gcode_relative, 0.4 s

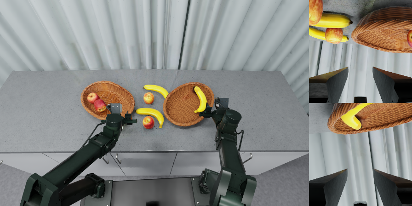R 353 -317 176, 95 5 -30, -1 99 13, 45. L 334 136 154, 89 -11 -45, 8 99 -9, 44. Camera -115 -13 886, 57 -2 -82, -4 -100 -1

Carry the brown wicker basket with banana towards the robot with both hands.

T1 G91 G1 X62.4 Y-39.1 Z-23.7 A5.4 B9.9 C1.8 S44.5
T2 G91 G1 X52.9 Y-81.9 Z-15.0 A-3.3 B13.6 C-6.5 S44.2
